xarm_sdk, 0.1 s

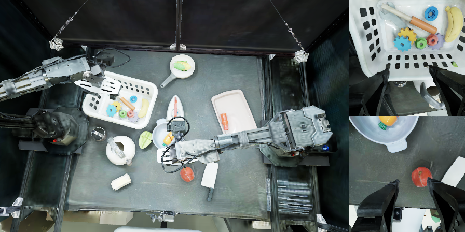R -101 -30 124, 0 0 -100, 13 -99 0, 41. L 114 262 172, 0 1 -100, -19 -98 -1, 60. Camera -164 -11 962, 26 1 -97, 5 -100 0
right.set_servo_cartesian([-101.5, -30.2, 123.9, -179.9, 0.0, 7.6])
right.set_gripper_position(580)
left.set_servo_cartesian([113.6, 261.7, 172.1, -179.4, 0.1, -10.8])
left.set_gripper_position(844)

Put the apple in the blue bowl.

right.set_servo_cartesian([-112.6, -41.8, 122.5, -179.9, 0.0, 11.4])
right.set_gripper_position(600)
left.set_servo_cartesian([113.8, 261.9, 172.0, -179.3, 0.2, -10.7])
left.set_gripper_position(849)
